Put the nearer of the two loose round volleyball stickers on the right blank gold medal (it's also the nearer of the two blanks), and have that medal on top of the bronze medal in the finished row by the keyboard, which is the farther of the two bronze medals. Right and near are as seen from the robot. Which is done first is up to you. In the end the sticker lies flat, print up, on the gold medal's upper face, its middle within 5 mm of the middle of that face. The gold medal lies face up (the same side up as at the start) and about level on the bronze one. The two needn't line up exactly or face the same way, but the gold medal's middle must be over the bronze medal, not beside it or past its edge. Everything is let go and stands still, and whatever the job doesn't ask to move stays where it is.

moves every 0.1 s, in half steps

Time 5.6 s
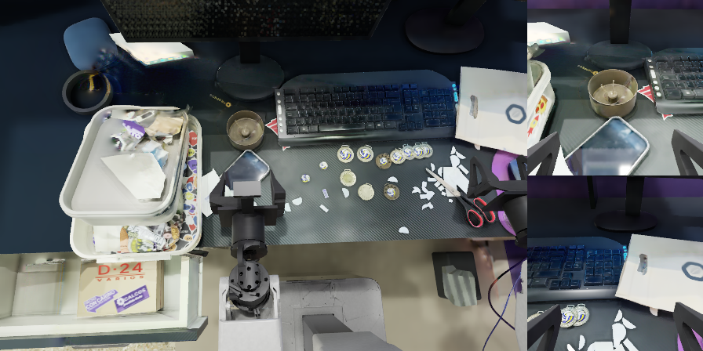C576 R615649296496533594600500504089e614643137 L493655288495538592600500505089e505642130

L508500500496508504500
R500504500 L520500501492516508500
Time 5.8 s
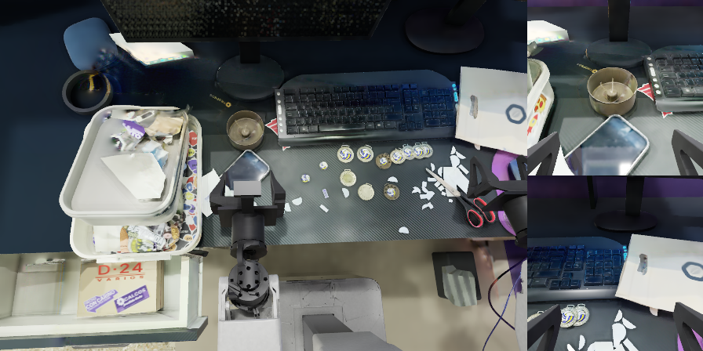C576 R615649296496533594600500504089e614643137 L494656288497540592600501503089e503642130

R500506500 L526500503487524515500
R500504500 L532496507485530517500
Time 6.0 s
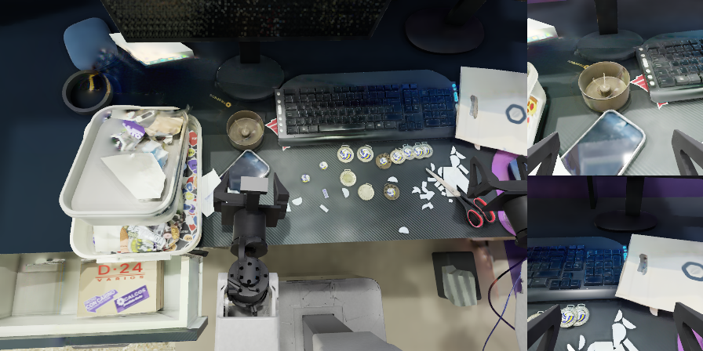C576 R615649296496533594600500504089e614643137 L496656288502545589600506494089e497643132

R500504498 L534494508483532519492
L530496507485530521492
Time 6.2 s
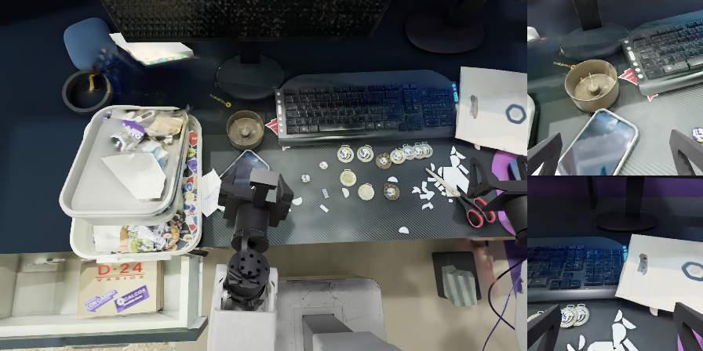C576 R615649296496533594600500504089e614643137 L498656289507550586598511486085e490643134

L532498507485532519492
L532500505483532517500
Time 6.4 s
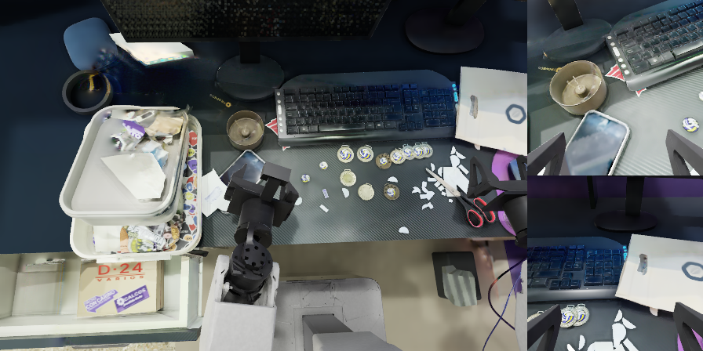C576 R615649296496533594600500504089e614643137 L502657289513555582595516475079e481643138

L528500507483532519495
L530500507485532521500
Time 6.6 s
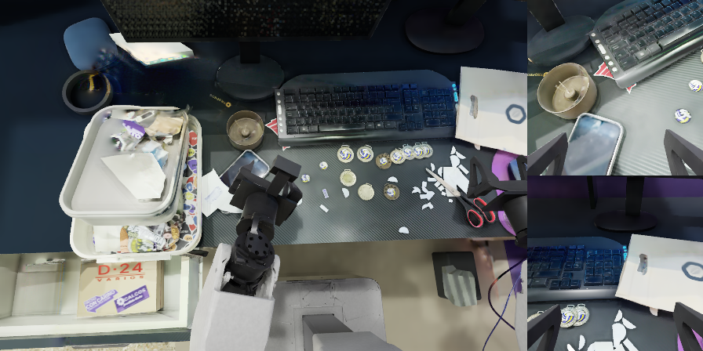C576 R615649296496533594600500504089e614643137 L505657290517561577591520464076e472642144

L528502507485530521494
L526504507483530519500
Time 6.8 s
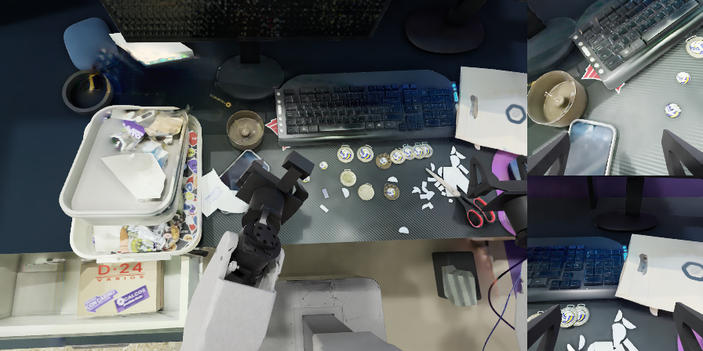C576 R615649296496533594600500504089e614643137 L509657290522568570583525450072e461640152

L524506507483530519494
L522506509483530521500
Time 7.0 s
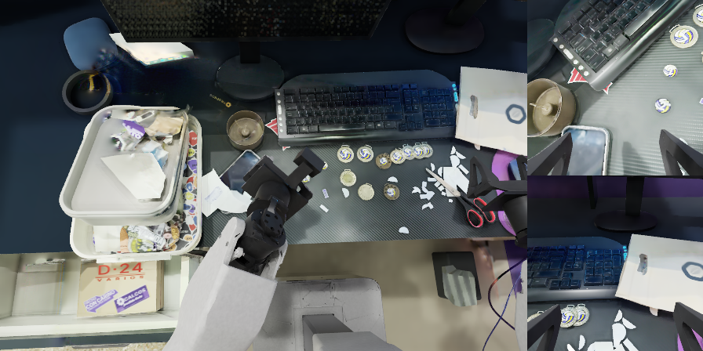C576 R615649296496533594600500504089e614643137 L512658291524572565577526442069e455639158

L520506509483530521495
L534514506479530517500e562536551
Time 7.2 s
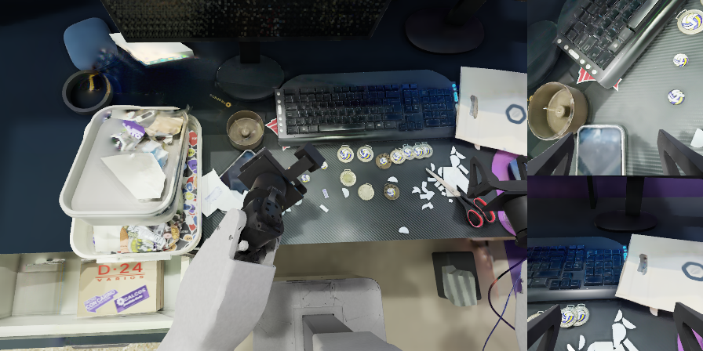C576 R615649296496533594600500504089e614643137 L511658292523578559568531434065e458641163

L554524496473536517494e523518571
L538514508479534521500e486500587
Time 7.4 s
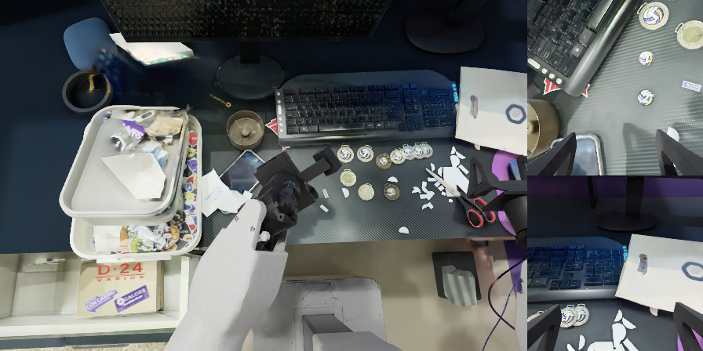C576 R615649296496533594600500504089e614643137 L518662290525584548557526423061e461643169

L521506517485532521494
L515508515485530519500
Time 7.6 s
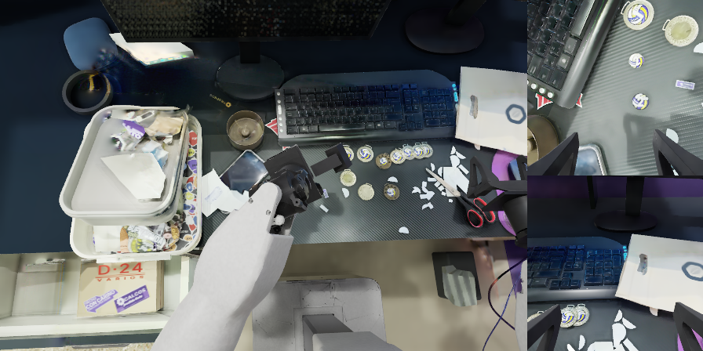C576 R615649296496533594600500504089e614643137 L520662292525587542549526417058e458642176

L512512511483528521494e476484579
L514514511483528521500e497492572
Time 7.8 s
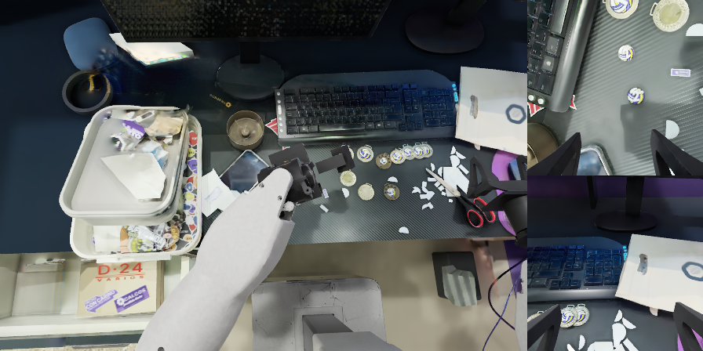C576 R615649296496533594600500504089e614643137 L520664292519593532536524410054e454639186

L521514513485528517494
L530520501481532515500
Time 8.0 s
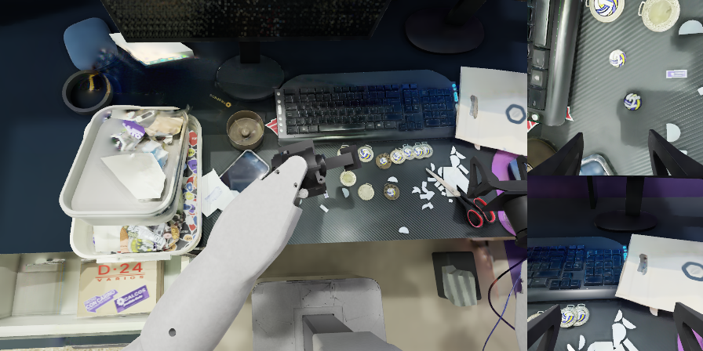C576 R615649296496533594600500504089e614643137 L524667292518595524524519405050e454638193

L516518505483530519495
L504516510485526519500e501484564
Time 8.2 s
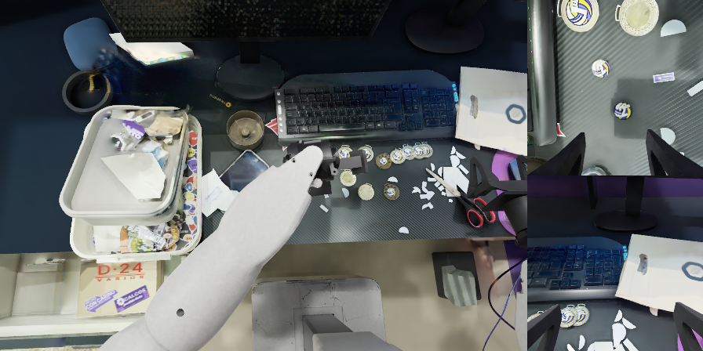C576 R615649296496533594600500504089e614643137 L526669292513598516513515402047e453636200

L502508510491516512500e506494536
L506510504492514510500
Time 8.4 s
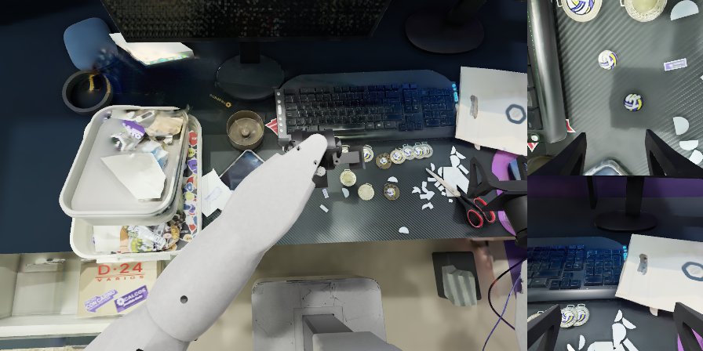C576 R615649296496533594600500504089e614643137 L524669294509599514507514401046e453635204

L512518493490516510500
L512520493488518509500
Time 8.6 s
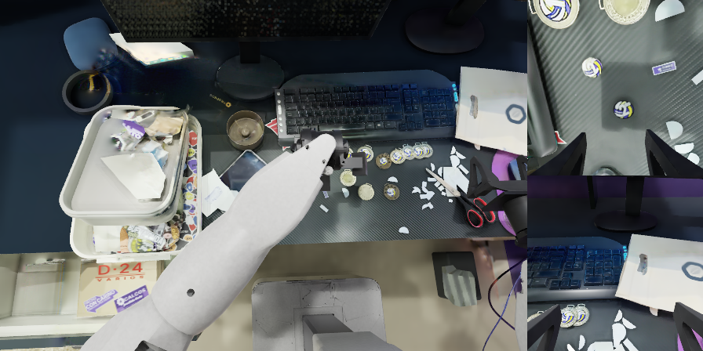C576 R615649296496533594600500504089e614643137 L526672293506599509501509400046e454634206

L506508500492512506500
L502508500494510508493e488480534
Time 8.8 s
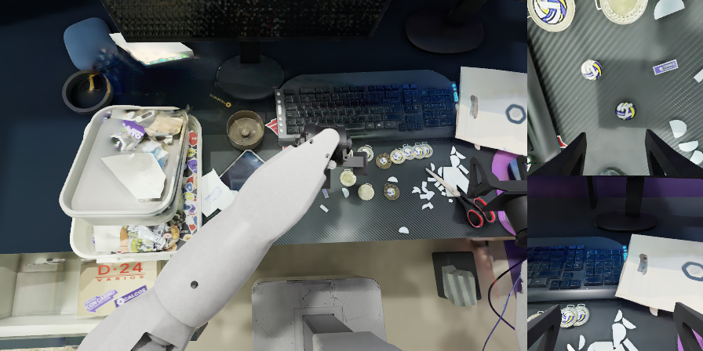C576 R615649296496533594600500504089e614643137 L526672294504600507497507400045e454633209

L504514494492514508493e484476537
L502514494490516510500
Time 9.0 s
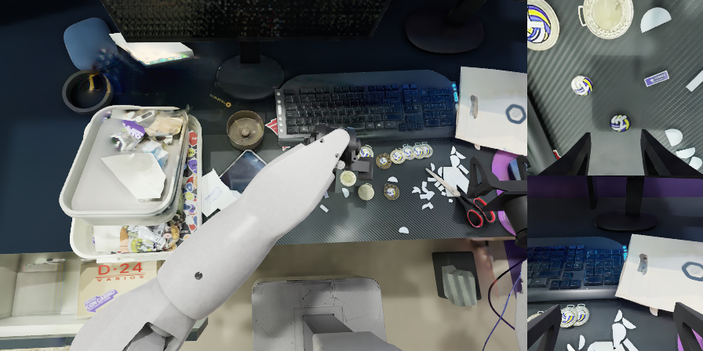C576 R615649296496533594600500504089e614643137 L528674292502600503490504401039e453631213

L492506504494508508500
L494502504
